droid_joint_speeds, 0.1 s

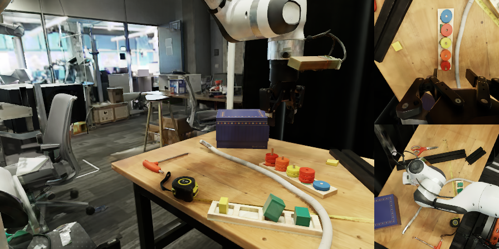R joints 15 30 -12 -92 8 121 -76, 684 56 150, 0 0 -100, -97 24 0, 62. Camera 67 -297 316, 61 76 -24, 77 -63 -4

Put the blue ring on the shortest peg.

done
